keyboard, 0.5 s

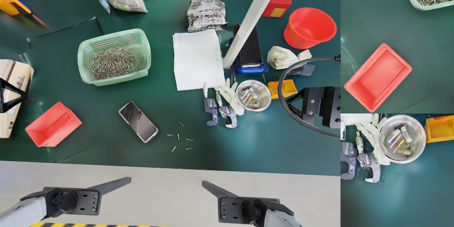R 304 308 124, 1 89 46, 100 -1 1, 98. L -392 313 150, 1 91 42, 100 1 -4, 98. Camera 609, -1 95 31, 100 1 0

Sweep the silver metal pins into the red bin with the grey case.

R> a111 f53 s3 k4 q12 l1 L> a10 f46 s8 i1 e11 x16
